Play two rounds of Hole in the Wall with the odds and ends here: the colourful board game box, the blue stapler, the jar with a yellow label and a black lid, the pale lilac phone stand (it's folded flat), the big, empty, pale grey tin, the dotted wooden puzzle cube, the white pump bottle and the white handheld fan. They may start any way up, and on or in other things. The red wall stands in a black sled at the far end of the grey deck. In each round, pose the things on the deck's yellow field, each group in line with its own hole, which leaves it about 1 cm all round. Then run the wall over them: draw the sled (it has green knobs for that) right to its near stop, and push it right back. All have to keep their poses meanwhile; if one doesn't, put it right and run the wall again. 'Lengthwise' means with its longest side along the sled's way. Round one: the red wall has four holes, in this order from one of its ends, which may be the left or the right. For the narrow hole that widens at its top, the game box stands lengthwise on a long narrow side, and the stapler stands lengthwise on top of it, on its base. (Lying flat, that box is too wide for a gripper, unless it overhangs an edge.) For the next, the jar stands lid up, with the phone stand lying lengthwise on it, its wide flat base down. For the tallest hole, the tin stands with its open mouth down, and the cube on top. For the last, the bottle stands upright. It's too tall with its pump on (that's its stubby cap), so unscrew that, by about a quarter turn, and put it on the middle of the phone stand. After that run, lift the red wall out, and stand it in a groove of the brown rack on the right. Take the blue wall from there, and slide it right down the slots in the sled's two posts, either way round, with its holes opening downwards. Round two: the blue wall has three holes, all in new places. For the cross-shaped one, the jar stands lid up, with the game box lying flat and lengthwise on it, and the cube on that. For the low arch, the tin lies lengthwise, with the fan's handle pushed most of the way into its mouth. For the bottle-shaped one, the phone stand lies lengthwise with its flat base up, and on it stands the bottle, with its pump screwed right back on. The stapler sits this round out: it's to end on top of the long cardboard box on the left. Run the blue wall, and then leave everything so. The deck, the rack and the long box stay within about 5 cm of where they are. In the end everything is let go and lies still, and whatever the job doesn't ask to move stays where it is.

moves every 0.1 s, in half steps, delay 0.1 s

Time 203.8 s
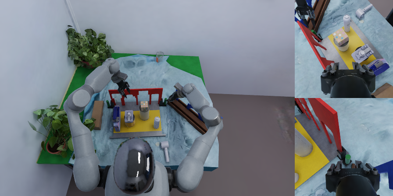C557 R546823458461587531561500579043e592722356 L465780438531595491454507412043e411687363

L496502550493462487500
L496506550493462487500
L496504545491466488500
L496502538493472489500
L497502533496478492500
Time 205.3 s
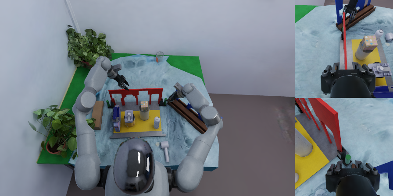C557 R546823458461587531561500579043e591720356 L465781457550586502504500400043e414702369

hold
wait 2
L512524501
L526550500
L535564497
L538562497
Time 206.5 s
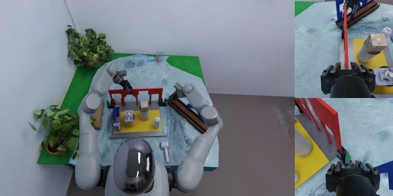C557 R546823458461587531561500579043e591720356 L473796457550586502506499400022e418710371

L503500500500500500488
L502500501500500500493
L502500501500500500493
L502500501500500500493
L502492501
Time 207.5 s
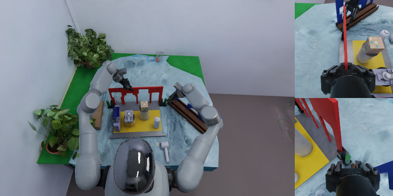C557 R546823458461587531561500579043e591720356 L473790457550586502506499400008e418707370

L499446502
L500446503
L500446503
L502446501
L502466501e498496499
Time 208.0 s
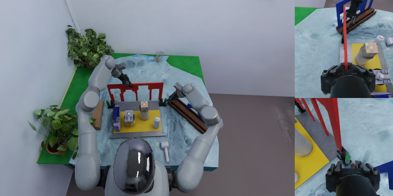C557 R546823458461587531561500579043e591720356 L473778457550586502506499400008e418702369

L502486501e499504502
hold
hold
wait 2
R492480491502500497495
R485460483506502495495
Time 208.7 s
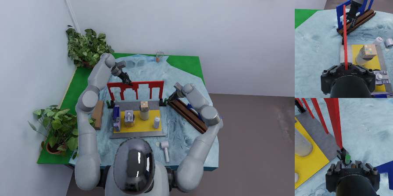C557 R546823458461587531561499579042e592719356 L473775457550586502506499400008e418701369

R477440474509500495500
R472434468511500493500
R470434467509500492500
R467434464508500493500
R470432467509500495500
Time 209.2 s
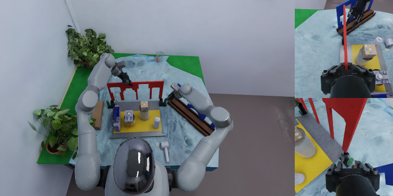C557 R542809453469587539563488577039e600709349 L473775457550586502506499400008e418701369

R472434468511500493500
R472434468511500493500e510444475
R470434467511500493500e503438477
R476436469510500490500
R476438466509500492500 L510498497504506498493
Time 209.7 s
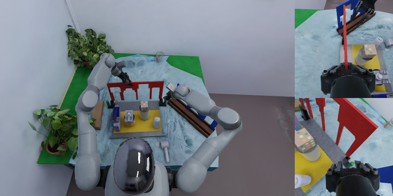C557 R536793446475584548563476574039e603697342 L473775457550586502506499400008e418701369

R475436468509500492500 L521496493507512498493
R473434469511500493500e497446478 L527492491510514497493
R470432470511500493500e490436477 L537488491512518497493
R476434469510500490500 L541488486514522495493
R476438469509498492500 L545488484515522494493
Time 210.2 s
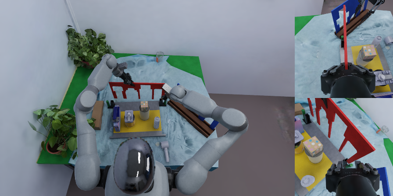C557 R530777439482581555562466570039e603686337 L478774456553585503495507400008e416699368

R476438469509498492500e474428475 L543486483515522494493
R476436469510500490500e465420473 L543486483514522495493
R476434472511500489500 L545488484514522495493
R478438470510500490500 L545488484515522494493
R476438469510500490500e463432466 L546486483515524494493
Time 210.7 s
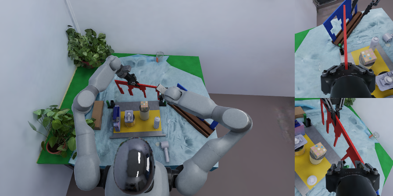C557 R525763432488578561560457567039e598672331 L487772453557582503479518404008e414697367

R475436470510500490500e455428463 L542486485514522495493
R486462482508500493500 L551484484518526493493
R496486495 L562482479521532493493
R502502497e470468487 L543488483514520495493
Re458458483 L538488487511516496493
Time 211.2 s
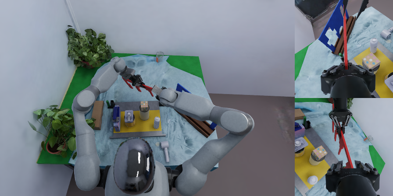C557 R521752427492574566558450564039e591660325 L499769449562579502459534415008e415695367

R503498500 L537488488514520495493
L541486486514522495493e503510502
Re464470487 L529492489508512496493e500510503
Re452462483 L525492491505510496493
R506498499 L519494492507510498493
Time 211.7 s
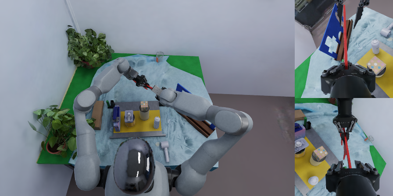C557 R521752427491574566559450564039e584653322 L507767446564577500449543425008e416696368

R506500499 L521494493507510498493
Re461474488 L521494493507510498493
Re451468485 L519494495507508498493
R504498501 L516494495504508498493
L515494494504508498493e500512503
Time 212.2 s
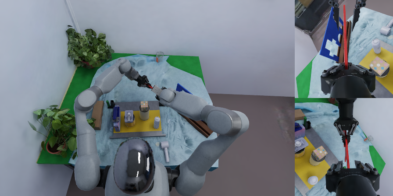C557 R521752427492574567558449564039e576647319 L510767445565576499445547431008e417696368

L517494498505506496493e498514503
Re476488494 L514496495
Re476488494 L508496496
L504496498
L503498500
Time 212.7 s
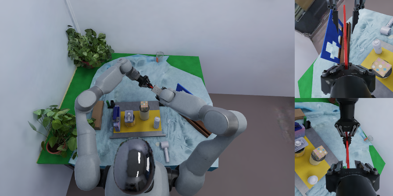C557 R521752427492574566558449564039e572645319 L512766444566575499443549434008e417698368

hold
L503498500
L503496500
L503498500
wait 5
R497522518498500499500
R496538532
R496536528
R499528524
R499524524
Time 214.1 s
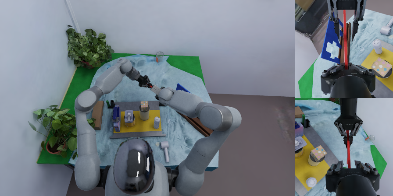C557 R520758432492575566558450564039e570648324 L512766444567575499443550434008e417698368

R500526523
R501522518e508520526
R499516514e511518521
R497514510
R500510510
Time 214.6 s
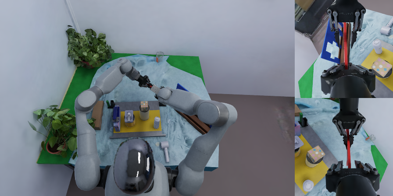C557 R520763436493575566558450564039e570651330 L512766444567575499443550434008e417698368

R500510510
R500508510
R500510510
R498508509
R499506504498498499461
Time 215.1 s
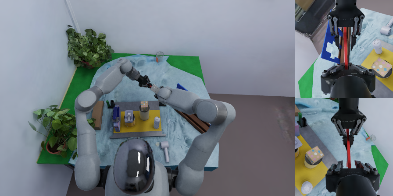C557 R520765438492575566558450564039e570653333 L512766444567575499443550434008e417698368

R500502503500498500461e509506505
R502500501500500500473e510506503
R503502500500502500492
R501502498500500500493
R501502498500500500493
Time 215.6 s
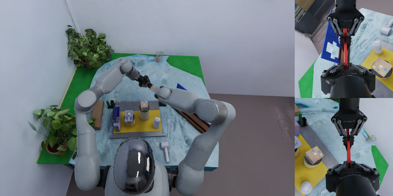C557 R519765439492575566557450565008e571654333 L512766444567575499443550434008e417698368

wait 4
L500500500500500500521
L500500500500500500521
L500500500500500500517
L500500500500500500505
hold
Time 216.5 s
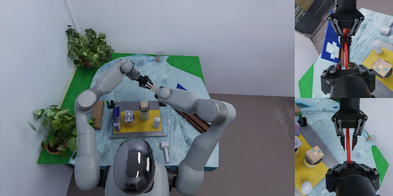C557 R520765438492575565557450565008e571654333 L513766444567575499443550435027e416698368

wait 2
L493490499
L484482501
L468462503
L455448503
L449440504
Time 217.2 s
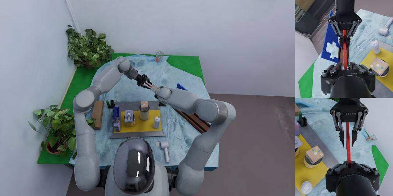C557 R520765438492575565557450565008e571654333 L508762444566575498443549434027e414696367

L452440503
L468460503
R524486496498502503493 L466480499502500501511
R547474488492502507493 L456494491500502500511
R567472486491504508493 L452506490500500500507e456510489
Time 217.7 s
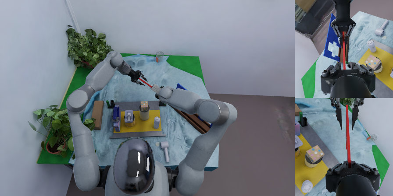C557 R521765438492576565558451565008e572654333 L499752444566575498443549435030e409692364

R572478485493504509493 L459520491e459516488
R575484485493504509493 L472528484
R549490490495504506493 L484520488
R547496488495502506493 L494508495
R558498484492502507493e520496470 L501504498
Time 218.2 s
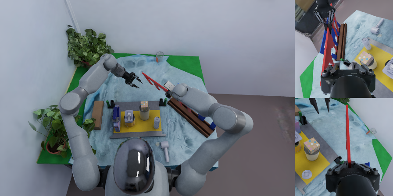C557 R537760434487579559562460567008e585653322 L490755442566575499443550434037e400694362

R578500484491504508493e527498465
R550496491495502506493
R550502491495504506493
R558506484494502508493
R575508485493504509493
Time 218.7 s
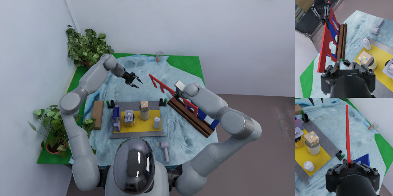C557 R551761430483582554565468569008e591654317 L490755442566575499443550435037e400694362

R550504491495504506493
R549506492495504506493
R557512486494502508493
R575518485491504508493
R549510490495502506493
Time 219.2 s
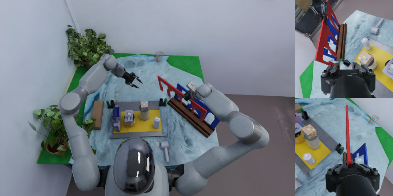C557 R566764426479584549569477569008e598658312 L490756442566575499443550435037e400694362

R546514493495502506493
R554524486493502509493
R572530485491506508493
R549522490494504505493
R540526491495502506493e527530498
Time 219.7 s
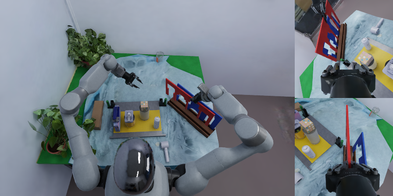C557 R579769423475586545572485568008e604663311 L490756442566575499443550435037e400694362

R544538489494502508493e536540500
R553546488493504509493
R536530493494502508493
R526528495494502505493
R521530496495502504493
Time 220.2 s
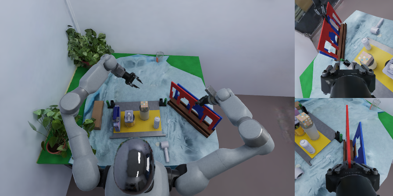C557 R589777421471587541573493568008e610670311 L490756442566575499443550435037e400694362

R518532493496502505493e519530505
R514526495e519528502
R508520496496500505493
R504514498
R507512501
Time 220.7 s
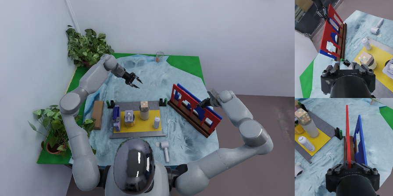C557 R593783419469587538574497567008e612674313 L490756442566575499443550435037e400694362

R506512499499500502493
R504510498
R504510498498500503493
R503510500
R503506500
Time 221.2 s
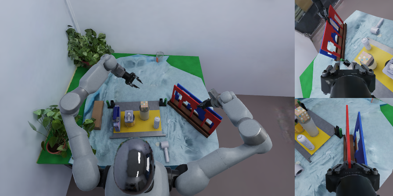C557 R595786419468587537574499567008e613676314 L490756442566575499443550435037e400694362

hold
hold
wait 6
R497506500499502502493
R496514502
R497524500
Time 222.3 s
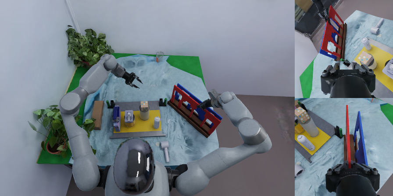C557 R594787419467587537574500567008e613677315 L490756442566575499443550435037e400694362

R500528500
R500528500
R500526500
R500516500
R500514500
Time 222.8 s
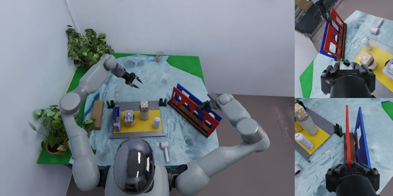C557 R594793419467587537575500567008e613679317 L490756442566575499443550435037e400694362

R500514500
R500516500e508514499
R500510500e507512498
R500510500
R500512500
